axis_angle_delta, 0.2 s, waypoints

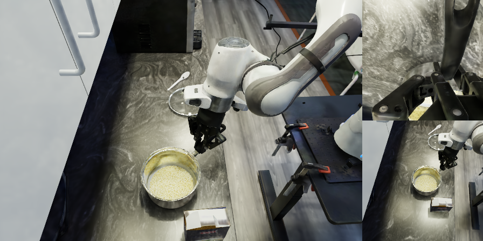R 617 96 101, 18 17 -97, -65 76 1, 23. Camera 697 523 739, -3 -65 -76, -100 5 0

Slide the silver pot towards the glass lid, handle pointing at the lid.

position: 1.0 -3.0 1.0; rotation: 0.00 -0.08 1.00 14.1; gripper: 0.0
